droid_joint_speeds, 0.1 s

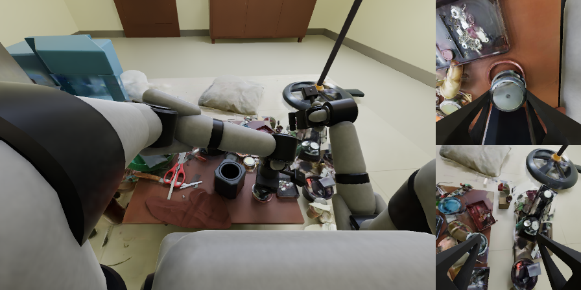R joints -4 17 6 -129 7 80 -2, 594 -276 179, 74 -11 -66, 1 -98 18, 89. L joints -62 3 -88 -96 15 67 -41, 370 -104 56, -1 -2 -100, -96 26 0, 54. Torso joints 21. Base. Camera 66 62 578, 70 0 -72, 0 -100 1

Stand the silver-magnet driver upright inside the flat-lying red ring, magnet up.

[0.00, 0.00, 0.00, 0.00, 0.00, 0.00, 0.00, 0.01, 0.09, -0.05, -0.01, 0.05, -0.01, 0.00, 0.02, 0.53, 0.000, 0.000, 0.000, 0.00]
